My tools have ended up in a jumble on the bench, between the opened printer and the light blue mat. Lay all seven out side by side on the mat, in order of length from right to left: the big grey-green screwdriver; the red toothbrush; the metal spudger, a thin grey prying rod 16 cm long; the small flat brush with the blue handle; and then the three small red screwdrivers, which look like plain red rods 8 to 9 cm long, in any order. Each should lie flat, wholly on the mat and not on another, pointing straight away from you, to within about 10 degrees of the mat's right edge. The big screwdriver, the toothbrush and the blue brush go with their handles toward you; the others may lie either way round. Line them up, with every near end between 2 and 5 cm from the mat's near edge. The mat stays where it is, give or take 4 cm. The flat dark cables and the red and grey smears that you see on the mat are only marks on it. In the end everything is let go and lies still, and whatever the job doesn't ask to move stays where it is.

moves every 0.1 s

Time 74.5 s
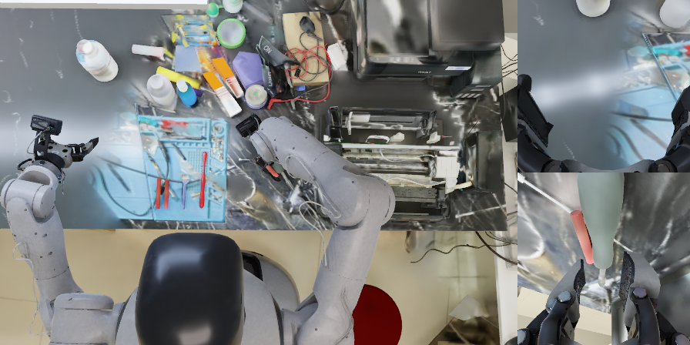C582 R510856314502600497581500559036e547739274 L374828328516563576598499480121e377819208

hold
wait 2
R501508500
R501516501
R500519499
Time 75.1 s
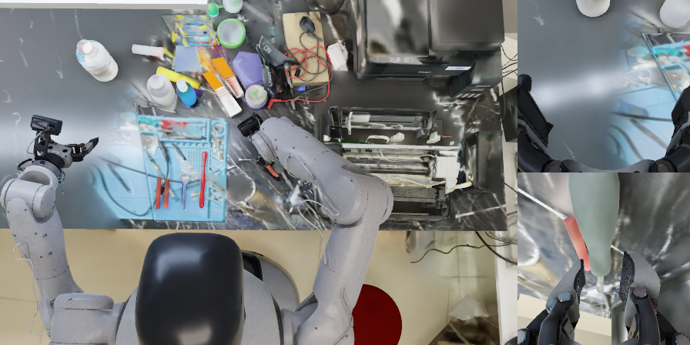C582 R510860314502600497581500558036e547741275 L374828328516563576598499480121e377819208

R499519498
R499514498
R500510498
R499504500499499499464
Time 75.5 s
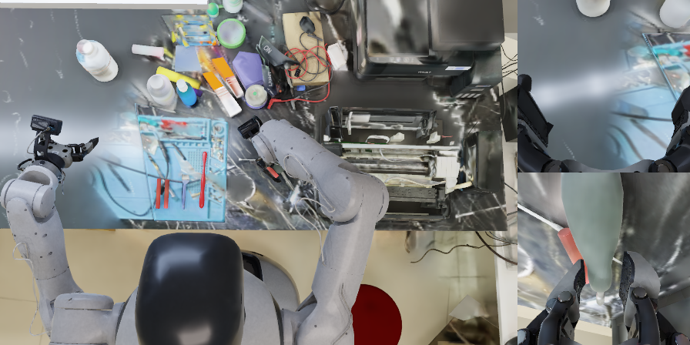C582 R510865314502600497581500558032e546745276 L374828328516563576598499480121e377819208

R499501499499499499464
R499500499500499500472
R499500499500499500472
R499500499500500500472
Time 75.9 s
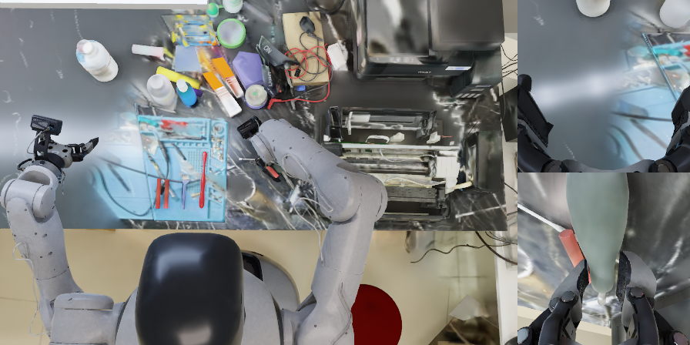C582 R510865314503600497581500559029e545745276 L374828328516563576598499480121e377819208

R500493499
R500485499
R500475501
R499469502
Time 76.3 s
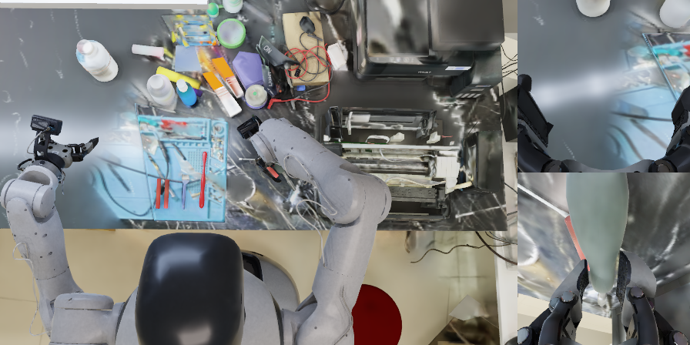C582 R510859313503600496581500559029e546741275 L374828328516563576598499480121e377819208

R499480503
R499492503
hold
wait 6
R496500499500492501490
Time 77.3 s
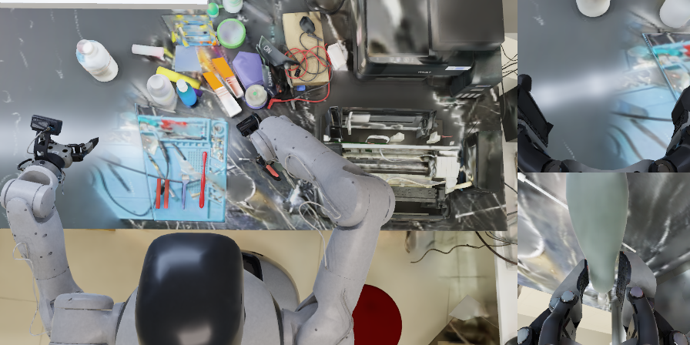C582 R510855314502600497580500560029e547738274 L374828328516563576598499480121e377819208

R491500497500485501490
R488500496500482500490
R486500496500480500490
R486500496500480501490
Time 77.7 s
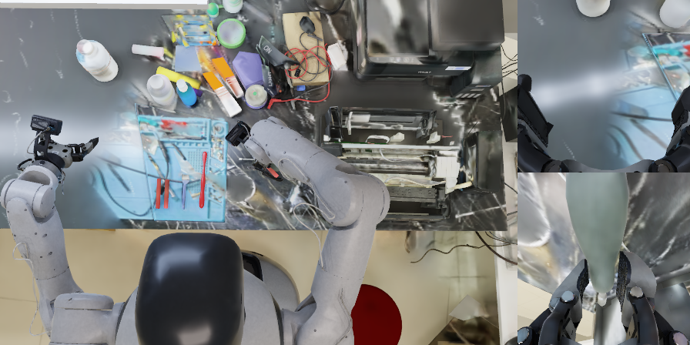C582 R505855312502600497561501579029e544737274 L374828328516563576598499480121e377819208

R486500496500480501490
R486500496501480501490
R486500495501479501490
R486500494500479500490
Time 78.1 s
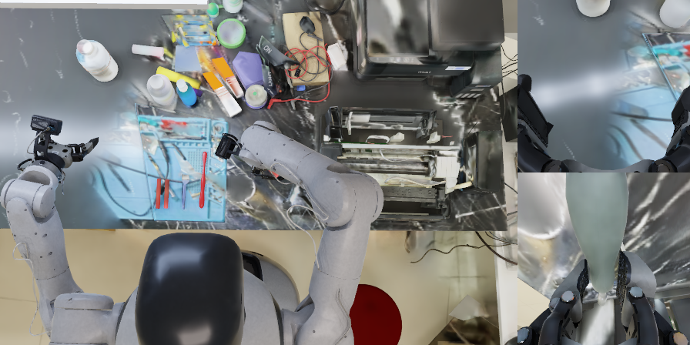C582 R500855311502600498535501594029e540736274 L374828328516563576598499480121e377819208

R486500495500480500490
R485500496500480501490
R485500495500480501490
R485500495500480500490
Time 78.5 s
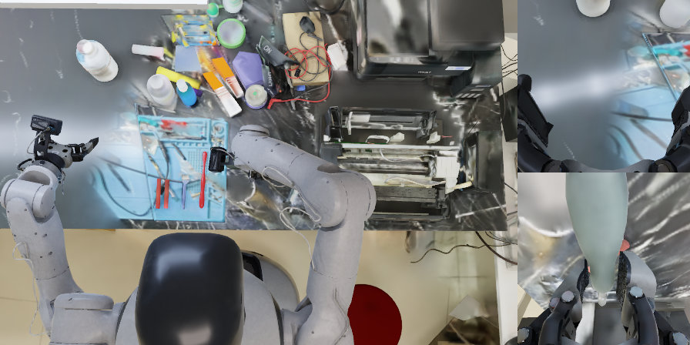C582 R495855309502600499507501600029e537735274 L374828328516563576598499480121e377819208

R485500495500480500490
R485500495501480501490e495502501
R486500494500480501490e496502501
R486501493499480501490
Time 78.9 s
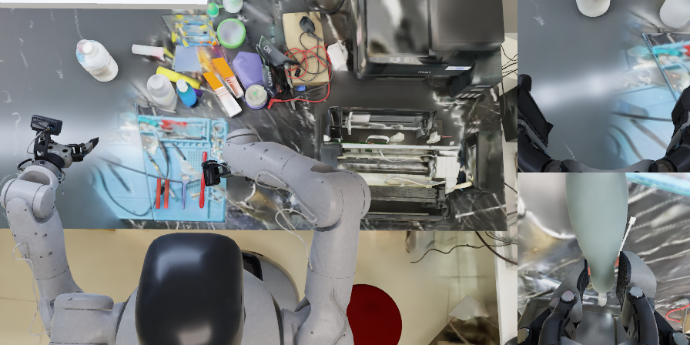C582 R490855307501600500477500597029e534735275 L374828328516563576598499480121e377819208

R486501494500480500490
R485501493500480500490
R485501493500480500490
R486501493500480500490
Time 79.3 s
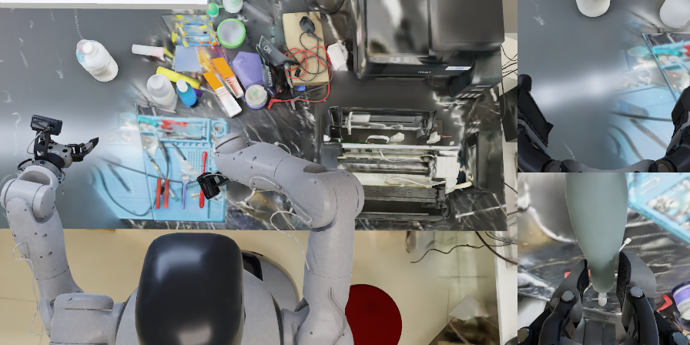C582 R484855306501600502450499586029e531736275 L374828328516563576598499480121e377819208

R485501493500480500490
R485502493499480500490
R486502493499480500490
R486501494500480499490
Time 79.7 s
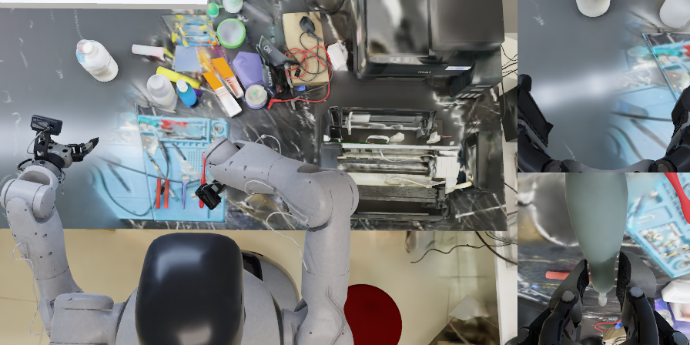C582 R479855304501600503427499568029e529736275 L374828328516563576598499480121e377819208

R486501493500480499490
R485501493500480500490
R486501493500480500490e484496498
R486501493500480499490e480494497
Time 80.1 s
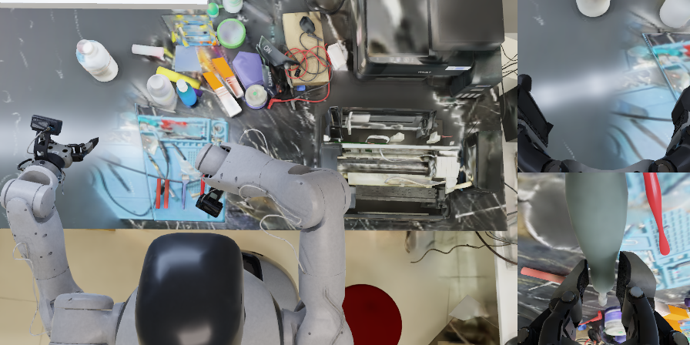C582 R473855301500600503410498543029e525737275 L374828328516563576598499480121e377819208

R489501495501480498490
R489504495500480499490
R487506495500480499490
R488511495500485499490e482504499
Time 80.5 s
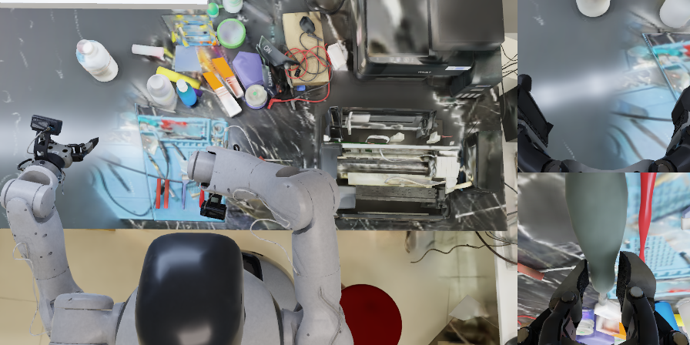C582 R468856300500600504401499516029e519737274 L374828328516563576598499480121e377819208

R492514495500489499490e484506499
R497514497500491499490
R497512497500494499490
R499507498500497499490
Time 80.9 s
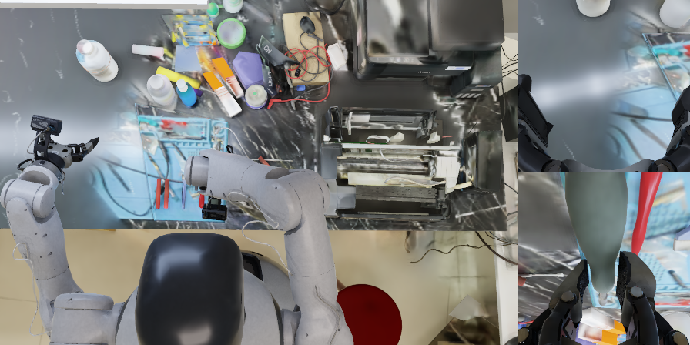C582 R466860299500600505400500505029e515739274 L374828328516563576598499480121e377819208

R499506498
R500507499
R501509499
R501508499e503510503
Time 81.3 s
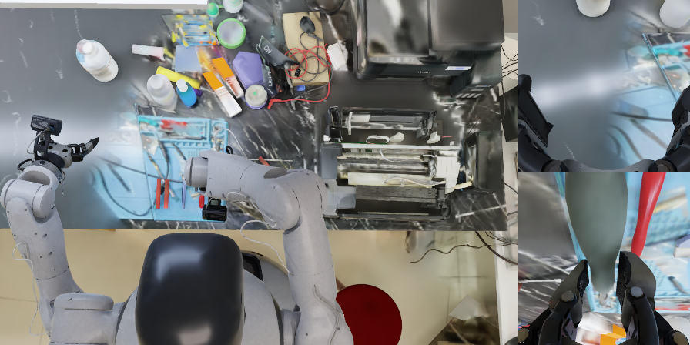C582 R466863299500600505400500505029e515741275 L374828328516563576598499480121e377819208

R501508499e504510503
R500506499
R500503500499500500514
R501502500500500500505
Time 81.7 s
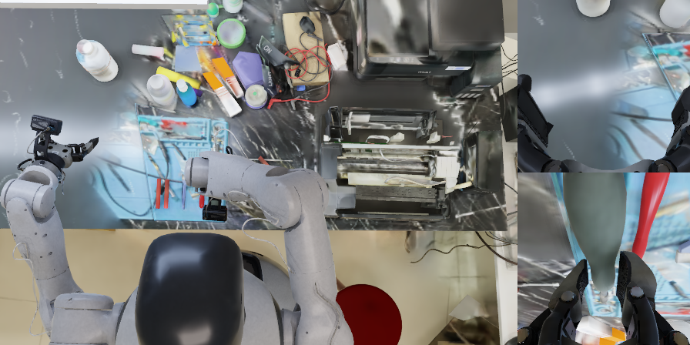C582 R466864299500600505400500504032e516743276 L374828328516563576598499480121e377819208

R501502500
R501502498
R501501498
hold
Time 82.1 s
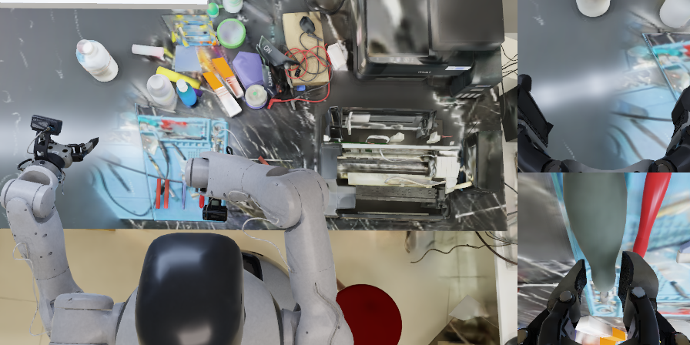C582 R466865299500600505400500504033e516742275 L374828328516563576598499480121e377819208

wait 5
R503483501500502500500
R506465502500505500500
R512468507501512501500
R518481508501517502500
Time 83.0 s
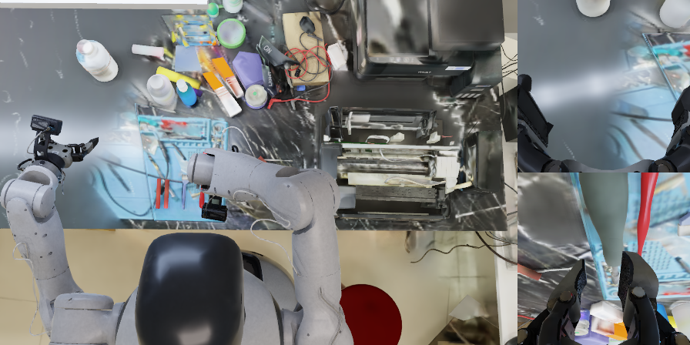C582 R470855299500600504402499517033e521736274 L374828328516563576598499480121e377819208

R523492506500519502489
R522496506500519502489e510488496
R522499506500518501493e506488496
R524499509501518500500
